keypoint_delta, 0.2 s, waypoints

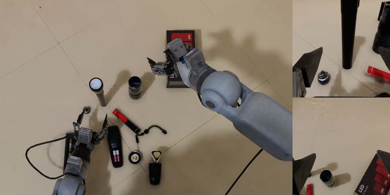R 41 1083 459, -48 62 63, 80 0 60, 91. L -182 1348 328, 21 26 94, 98 0 -22, 80. Camera 1460, 0 96 27, 100 0 0

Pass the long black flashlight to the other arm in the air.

R501500501504501503497500497 L502503509497500502506500500
